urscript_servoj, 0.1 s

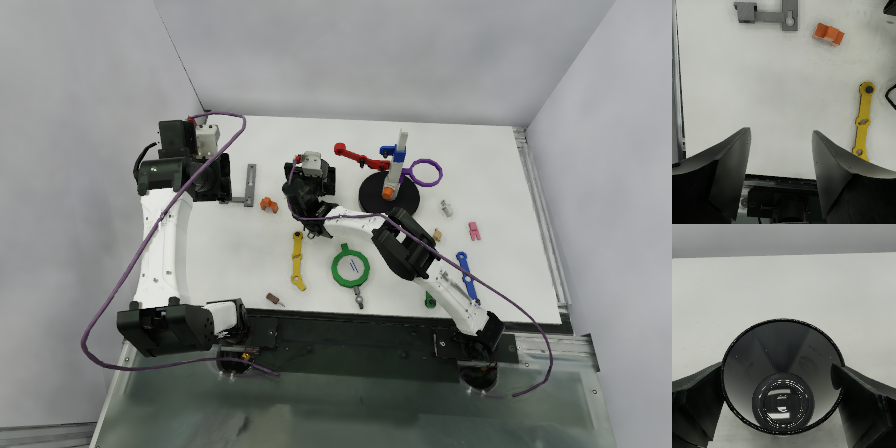R joints 57 148 111 22 60 13, 464 141 86, 99 -7 -13, -7 -100 1, 82. L joints 9 70 79 -65 2 4, 267 348 251, 57 6 -82, 10 -100 0, 50. Camera -159 42 930, 47 3 -88, 6 -100 0
servoj([1.0026, 2.5882, 1.9420, 0.3816, 1.0481, 0.2250]) # right
rq_move(34) # right
servoj([0.1579, 1.2221, 1.3822, -1.1273, 0.0424, 0.0631]) # left
rq_move(121) # left

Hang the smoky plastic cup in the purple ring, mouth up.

servoj([1.0024, 2.5909, 1.9433, 0.3823, 1.0499, 0.2259]) # right
rq_move(49) # right
